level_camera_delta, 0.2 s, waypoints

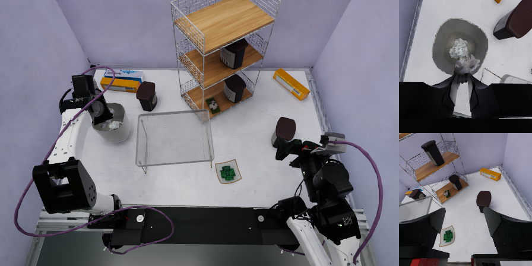R 283 653 337, -2 9 100, 96 27 -1, 91. L -373 761 503, -16 81 57, 92 -8 38, 18. Camera 940, -1 87 49, 100 2 0

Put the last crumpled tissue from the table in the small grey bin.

R500500500500500500500 L484494553510511509494
